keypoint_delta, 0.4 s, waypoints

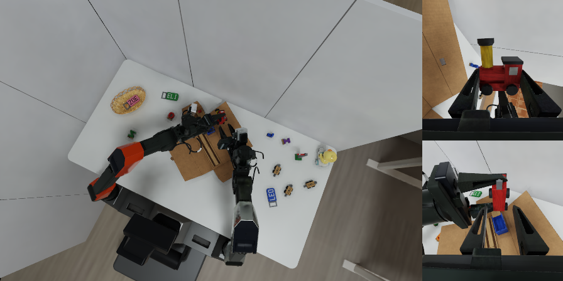R 57 899 243, -34 27 90, 91 35 24, 37. L 41 910 287, 83 32 45, 29 -95 14, 51. Camera 1103, 0 98 20, 100 0 0

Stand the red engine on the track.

R483508539507516498501509494 L500499500497510498505487502
